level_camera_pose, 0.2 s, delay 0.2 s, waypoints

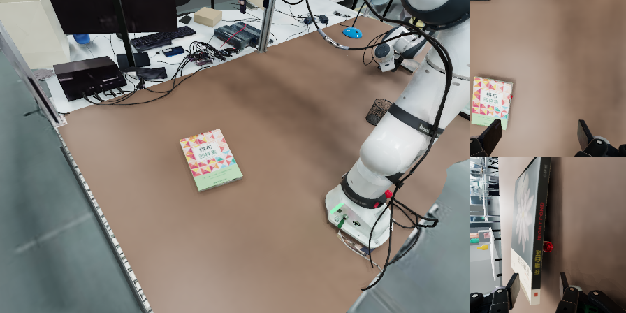R 1006 734 1473, 60 45 66, -30 89 -34, 50. L 88 310 877, 4 100 1, 82 -4 58, 88. Camera 773, 6 76 65, 100 -8 0
R751683618560545566470589466050 L522577469504600501582496558088

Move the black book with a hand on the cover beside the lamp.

R752685618561546565469589466050
